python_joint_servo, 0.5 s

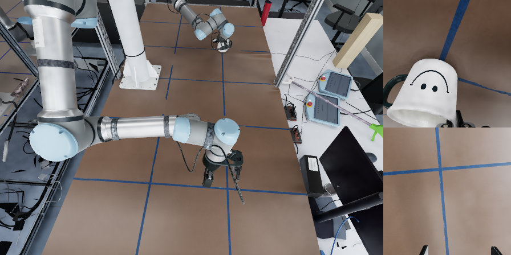R joints 89 -89 95 -104 131 2, 466 -824 219, -14 -7 -99, -10 -99 8, 87. L joints -42 -137 -72 -59 -96 25, 563 379 83, -11 70 -71, -95 -29 -14, 10. Camera 417 -1131 1001, -2 57 -82, 100 6 1
right.servo_j([1.545, -1.547, 1.652, -1.817, 2.278, 0.031])
right.gripper.move(0.087)
left.servo_j([-0.737, -2.384, -1.254, -1.024, -1.677, 0.428])
left.gripper.move(0.010)

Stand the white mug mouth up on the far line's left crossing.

left.servo_j([-0.740, -2.374, -1.278, -1.022, -1.680, 0.436])
left.gripper.move(0.036)
